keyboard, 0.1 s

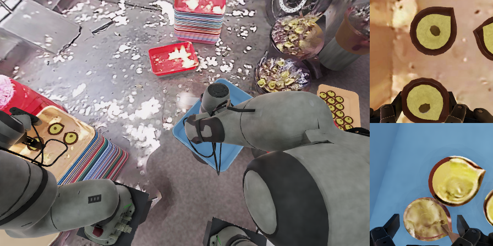R 98 822 315, -1 100 0, 95 1 -31, 88. L -686 780 222, -9 100 -1, 92 8 -39, 66. Camera 1309, 0 92 39, 100 0 0

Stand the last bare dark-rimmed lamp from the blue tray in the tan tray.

R> f2 x3 L> f5 x40
